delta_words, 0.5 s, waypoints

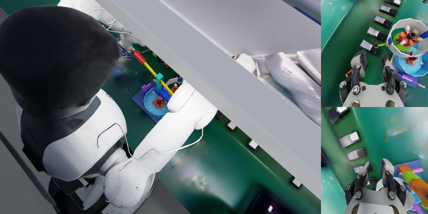R 220 985 352, 30 88 -36, -90 13 -43, 30. L 62 981 621, 73 61 -30, -36 -2 -93, 41. Camera 1131, 0 94 35, 100 0 0

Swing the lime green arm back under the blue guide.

R right 28 down 22 near 55 tipaway 4 cw 14 open 1 L right 23 down 15 near 16 tipaway 0 open 1
